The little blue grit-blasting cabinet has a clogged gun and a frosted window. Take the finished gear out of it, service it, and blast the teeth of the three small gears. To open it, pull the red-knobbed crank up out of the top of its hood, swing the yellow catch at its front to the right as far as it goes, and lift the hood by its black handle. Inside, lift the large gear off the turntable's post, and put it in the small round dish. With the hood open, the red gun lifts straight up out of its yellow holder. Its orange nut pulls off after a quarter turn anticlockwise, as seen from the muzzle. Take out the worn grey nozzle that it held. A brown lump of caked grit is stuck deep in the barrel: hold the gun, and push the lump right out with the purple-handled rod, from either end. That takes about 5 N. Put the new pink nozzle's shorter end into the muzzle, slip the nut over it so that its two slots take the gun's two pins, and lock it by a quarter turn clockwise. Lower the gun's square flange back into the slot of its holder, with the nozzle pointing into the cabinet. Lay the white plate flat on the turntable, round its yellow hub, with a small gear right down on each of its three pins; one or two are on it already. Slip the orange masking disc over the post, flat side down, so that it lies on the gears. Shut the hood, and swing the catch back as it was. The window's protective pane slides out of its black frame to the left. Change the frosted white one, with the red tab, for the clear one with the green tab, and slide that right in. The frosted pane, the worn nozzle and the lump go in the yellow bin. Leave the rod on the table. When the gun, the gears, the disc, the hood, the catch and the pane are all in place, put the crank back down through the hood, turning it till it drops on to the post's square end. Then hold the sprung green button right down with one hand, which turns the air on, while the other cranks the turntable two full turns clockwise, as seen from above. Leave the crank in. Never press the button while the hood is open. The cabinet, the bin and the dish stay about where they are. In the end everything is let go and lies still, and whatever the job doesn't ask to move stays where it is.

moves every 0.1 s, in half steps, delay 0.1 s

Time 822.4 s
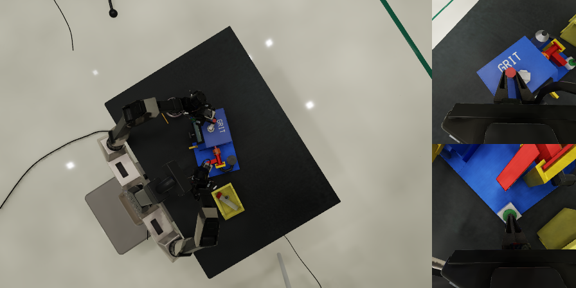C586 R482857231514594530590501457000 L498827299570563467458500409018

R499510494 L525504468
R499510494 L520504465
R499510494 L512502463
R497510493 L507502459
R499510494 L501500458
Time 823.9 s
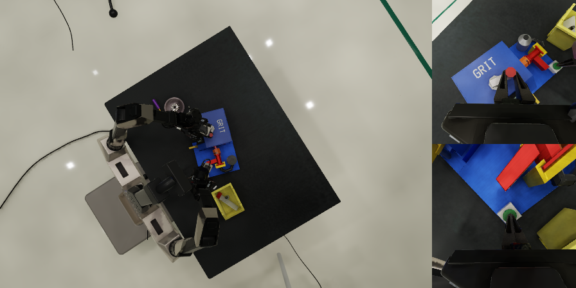C586 R482857231514594530590501457000 L492827281572562468458502409017

R499510494 L459502517
R499510494 L463502524
R499510494 L467504529
R499510494 L473506535
R499510494 L477506540
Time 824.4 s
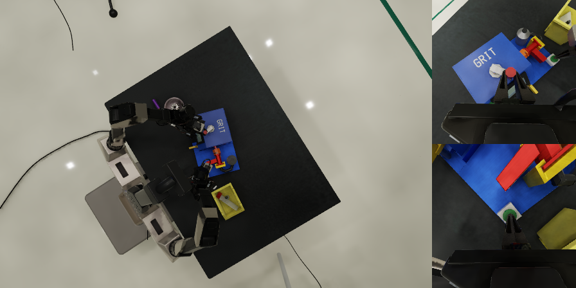C586 R482857231514594530590501457000 L486827285571562466457500410017

R499510494 L487506544
R499510494 L493506545
R497510493 L501504543
R499510494 L508504543
R499510494 L518504540
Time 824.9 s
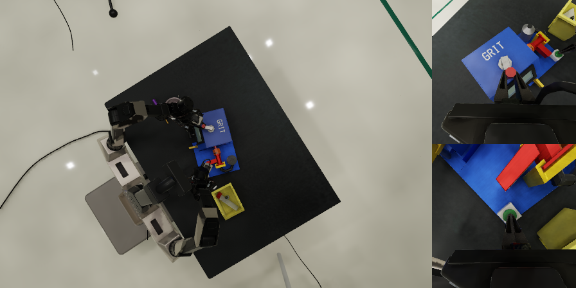C586 R482857231514594530590501457000 L484827292571562466457499410017

R499510494 L525506539
R499510494 L531506534
R499510494 L533506526
R499510494 L537506516
R499510494 L539504510
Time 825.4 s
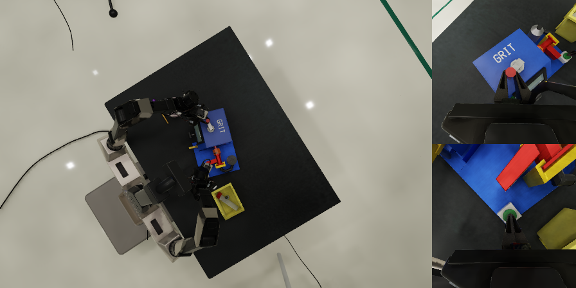C586 R482857231514594530590501457000 L490827299570563467458499409017

R499510494 L539504501
R499510494 L540506497
R499510494 L538504489
R499510494 L535504482
R498510496 L529504476
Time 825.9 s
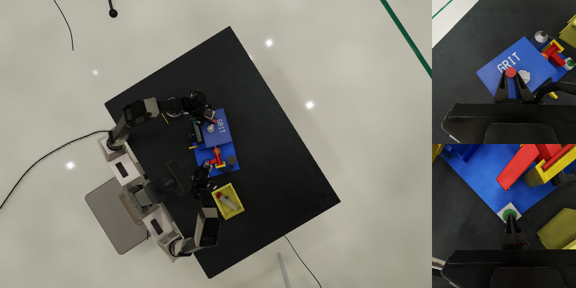C586 R482857231514594530590501457000 L497827299570563467458499409017

R499510494 L525504471
R499510494 L520504465
R499510494 L515504462
R499510494 L507504459
R499510494 L502500459
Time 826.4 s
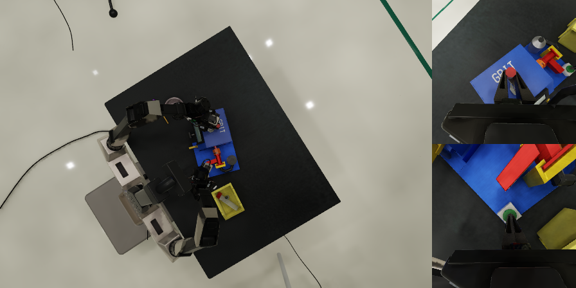C586 R482857231514594530590501457000 L502827292570564468458500409017

R499510494 L493500458
R499510494 L488500459
R499510494 L478500460
R499510494 L471500460497506501490
R499510494 L463500465496506502490
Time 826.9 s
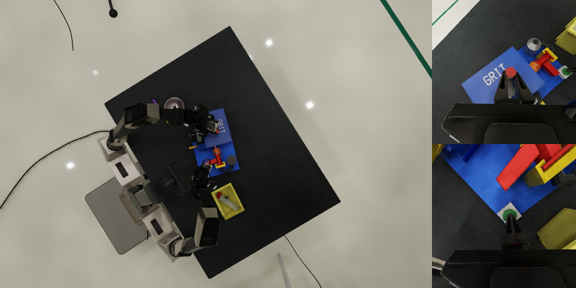C586 R482857231514594530590501457000 L501827285572563470459503409017

R499510494 L459500474
R499510494 L457500485
R499510494 L455500493
R499510494 L454502502
R499510494 L454504509
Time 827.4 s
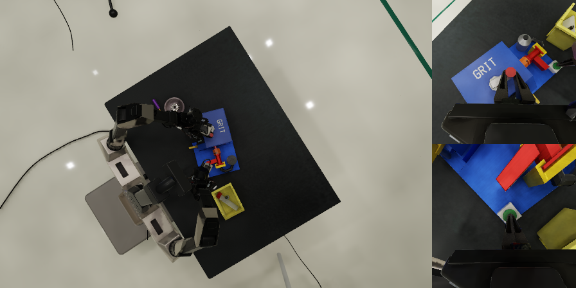C586 R482857231514594530590501457000 L493827281571562467457501410017

R499510494 L459504517
R499510494 L462504523
R499510494 L467502529
R499510494 L471504534
R499510494 L478504538
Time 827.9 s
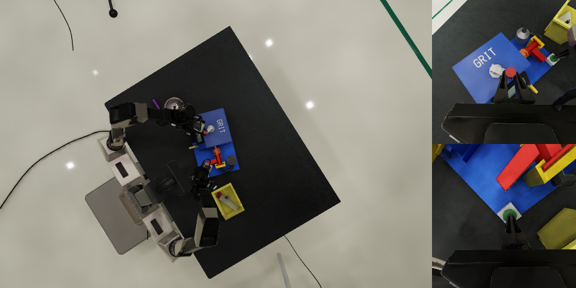C586 R482857231514594530590501457000 L486827285571562466456500410017

R499510494 L483506541
R499510494 L493506545
R499510494 L500504545
R499510494 L509504541
R499510494 L515504540
